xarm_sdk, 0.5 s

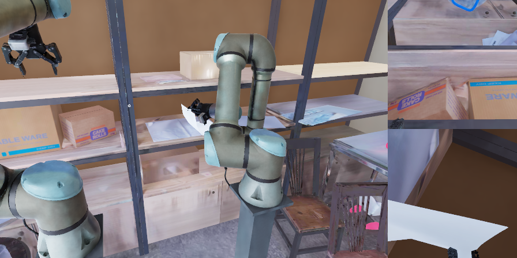R 622 -256 138, 89 43 -16, -3 41 91, 9. L 375 367 408, 44 1 -90, 0 100 1, 87. Camera -538 142 545, 86 -31 -40, -34 -94 1
right.set_servo_cartesian([622.4, -255.6, 138.4, 99.8, 22.2, 119.5])
right.set_gripper_position(83)
left.set_servo_cartesian([375.0, 366.5, 407.8, 179.4, 26.4, 179.9])
left.set_gripper_position(848)

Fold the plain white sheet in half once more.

right.set_servo_cartesian([624.6, -283.4, 144.2, 95.0, 11.4, 118.1])
right.set_gripper_position(0)
